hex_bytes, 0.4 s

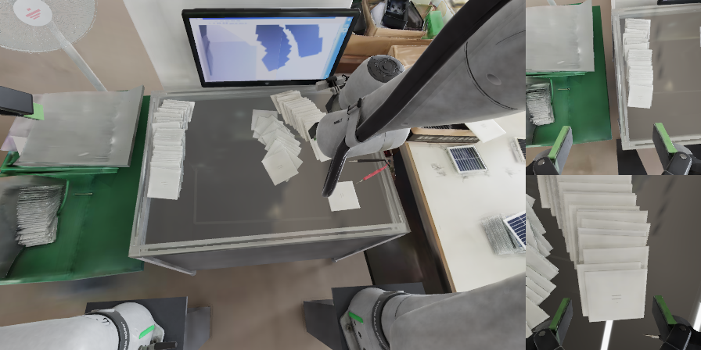R 228 651 458, -2 97 25, 94 -6 33, 90. L -378 320 250, -2 89 46, 100 0 4, 91. Camera 718, 3 90 43, 100 -3 0

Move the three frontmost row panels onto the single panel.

802802807800800800018800800800800800800004
